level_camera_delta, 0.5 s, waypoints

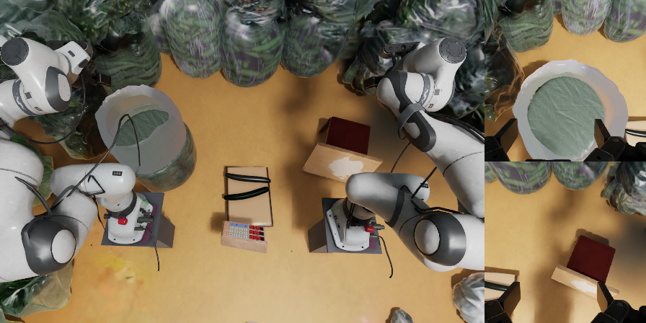R 518 767 680, 0 89 46, 99 -5 10, 88. L -515 757 667, 3 87 50, 100 -2 -2, 88. Camera 1665, 1 90 43, 100 -2 0

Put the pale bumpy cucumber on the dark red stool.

R365602653488454486500
